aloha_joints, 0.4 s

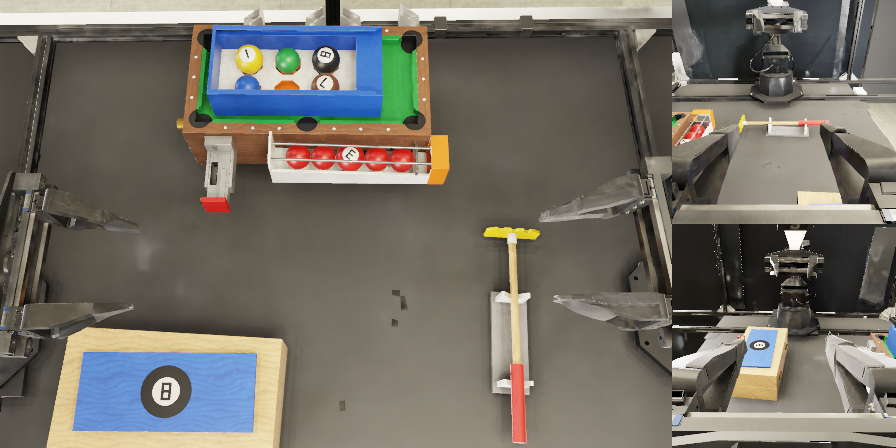R joints 2 -54 69 -1 -17 0, -7 -182 303, -3 100 6, 100 3 1, 63. L joints -3 -53 70 -1 -17 1, -6 179 281, -2 -100 1, -100 2 0, 63. Camera -144 -2 782, 33 0 -95, -1 -100 -1
[-0.046, -0.933, 1.229, -0.009, -0.291, 0.014, 1.00, 0.034, -0.938, 1.200, -0.018, -0.290, -0.003, 0.99]

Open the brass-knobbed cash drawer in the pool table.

[0.088, -0.980, 1.226, -0.008, -0.098, 0.155, 0.56, 0.073, -0.921, 1.155, -0.152, -0.083, -0.096, 0.99]
